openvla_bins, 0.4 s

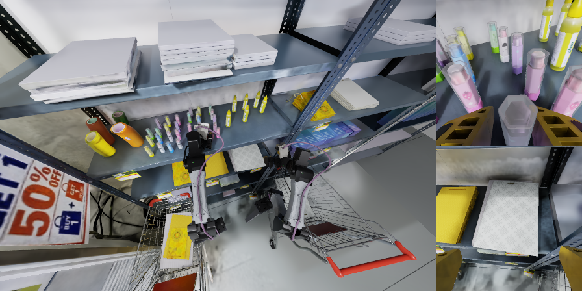R 329 60 786, -32 -29 90, 93 -28 24, 94. L -64 -69 724, 23 -61 76, 97 19 -14, 34. Camera 970, 0 -60 -80

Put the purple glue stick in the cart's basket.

128 128 128 128 128 128 255 128 128 129 128 129 127 42
